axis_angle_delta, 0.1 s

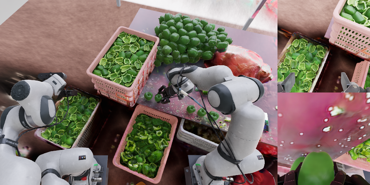R 484 -96 48, -11 66 -74, -98 -18 -2, 58. L 346 441 390, 45 -2 -89, 2 -100 3, 89. Camera -82 37 1186, 48 1 -88, 0 -100 -1

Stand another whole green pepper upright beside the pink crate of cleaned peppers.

right position: 0.4 0.0 -2.0; rotation: -0.83 -0.44 -0.34 1.2; gripper: 1.8
